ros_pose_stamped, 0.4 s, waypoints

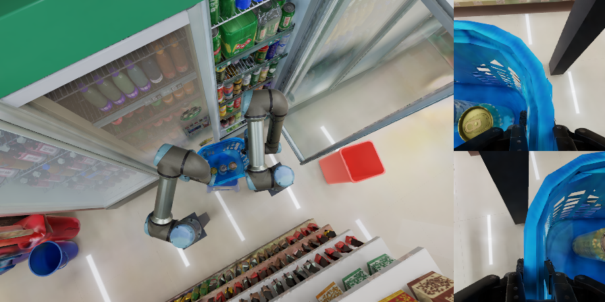R 256 -300 695, -25 5 -97, 19 98 0, 27. L 291 91 695, -35 4 -94, 11 99 0, 24. Camera 49 18 2397, 18 -10 -98, -50 -87 0
right_pose: {position: {x: 0.2556, y: -0.3003, z: 0.6946}, orientation: {x: -0.094, y: -0.987, z: -0.013, w: 0.128}}
right_gripper: {position: 0.0267}
left_pose: {position: {x: 0.2913, y: 0.0911, z: 0.6953}, orientation: {x: -0.056, y: -0.983, z: -0.010, w: 0.176}}
left_gripper: {position: 0.0239}

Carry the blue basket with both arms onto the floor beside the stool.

right_pose: {position: {x: 0.2562, y: -0.3011, z: 0.7133}, orientation: {x: -0.093, y: -0.987, z: -0.012, w: 0.127}}
right_gripper: {position: 0.0004}
left_pose: {position: {x: 0.2913, y: 0.0912, z: 0.7144}, orientation: {x: -0.056, y: -0.983, z: -0.010, w: 0.175}}
left_gripper: {position: 0.0000}
